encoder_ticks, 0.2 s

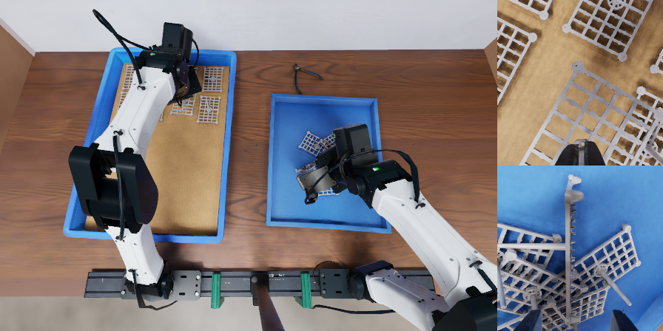R joints 16 77 47 -34 0 -105, 295 -170 116, 43 12 -90, 77 47 43, 29. L joints -7 120 106 -52 -12 -29, 499 215 162, 43 17 -89, 39 -92 1, 3. Camera 55 28 794, 34 0 -94, 0 -100 0
2229,2919,2581,1656,2043,857,29,1969,3412,3251,1454,1908,1722,3

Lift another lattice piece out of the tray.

2229,2919,2578,1654,2045,856,30,1982,3423,3257,1461,1884,1709,0
